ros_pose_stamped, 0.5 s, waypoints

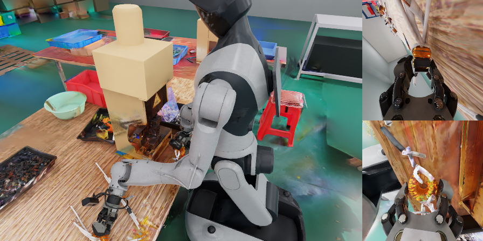R 201 20 32, 10 32 -94, 96 -27 1, 74. L 316 573 63, -7 86 -51, -12 -51 -85, 39. Camera -109 819 951, 28 -73 -63, -93 -37 1
right_pose: {position: {x: 0.2010, y: 0.0199, z: 0.0318}, orientation: {x: -0.784, y: -0.597, z: -0.138, w: 0.099}}
right_gripper: {position: 0.0739}
left_pose: {position: {x: 0.3163, y: 0.5726, z: 0.0628}, orientation: {x: -0.867, y: 0.036, z: 0.059, w: 0.494}}
left_gripper: {position: 0.0391}

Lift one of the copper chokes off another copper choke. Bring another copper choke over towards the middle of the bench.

right_pose: {position: {x: 0.1976, y: 0.0240, z: 0.0241}, orientation: {x: -0.783, y: -0.597, z: -0.140, w: 0.103}}
right_gripper: {position: 0.0985}
left_pose: {position: {x: 0.3181, y: 0.5715, z: 0.0574}, orientation: {x: -0.864, y: 0.042, z: 0.060, w: 0.498}}
left_gripper: {position: 0.0517}
